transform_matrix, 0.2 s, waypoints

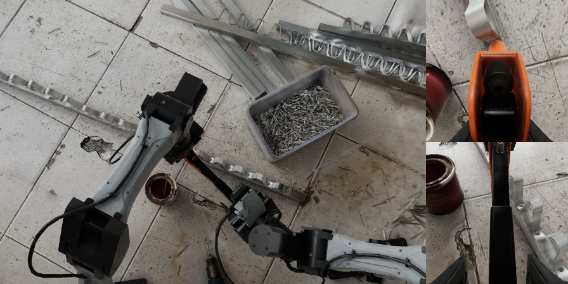R 180 -14 91, 67 52 -53, 62 -79 0, 47. L 313 84 94, -6 -3 -100, 61 -79 -1, 30. Camera 109 42 1049, 21 -3 -98, -15 -99 0
right matrix: 0.418 0.617 0.666 0.180 0.333 -0.787 0.520 -0.014 0.845 0.005 -0.535 0.091; gripper: 0.047
left matrix: 0.788 0.613 -0.058 0.313 0.612 -0.790 -0.032 0.084 -0.066 -0.010 -0.998 0.094; gripper: 0.030

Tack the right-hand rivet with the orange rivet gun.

right matrix: 0.418 0.618 0.666 0.180 0.334 -0.786 0.520 -0.014 0.845 0.005 -0.535 0.091; gripper: 0.041
left matrix: 0.788 0.613 -0.059 0.313 0.612 -0.790 -0.030 0.084 -0.065 -0.012 -0.998 0.095; gripper: 0.000
